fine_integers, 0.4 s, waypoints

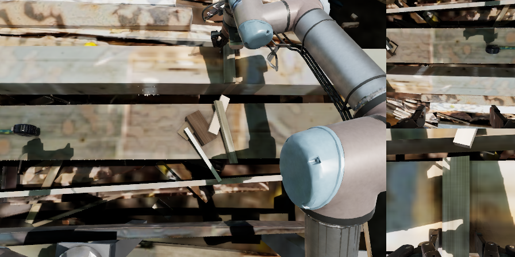R 744 -64 749, -3 -2 -100, -2 100 -2, 54. L 371 446 1173, 48 -1 -88, -2 100 -2, 88. Camera 261 47 1548, 23 2 -97, 2 -100 -1
74433,-6446,74920,240,-31161,289,5396,37085,44591,117335,-286,26420,-258,8759

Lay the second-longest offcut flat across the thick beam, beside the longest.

71712,-6444,80999,1404,-31462,-1546,4464,37086,44592,117339,-287,26419,-258,8760
